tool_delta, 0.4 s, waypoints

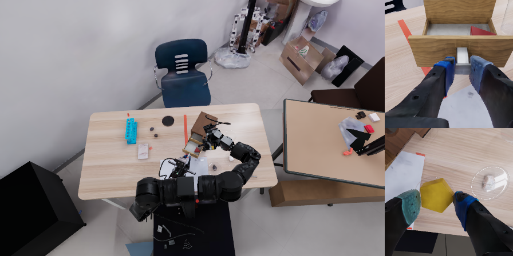R 108 1191 500, 4 99 10, 95 -7 31, 31. L -29 1209 446, 43 21 88, 90 0 -44, 12. Camera 1346, 0 89 46, 100 1 0

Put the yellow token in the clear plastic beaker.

R532601530500505528469 L500500500500500500488
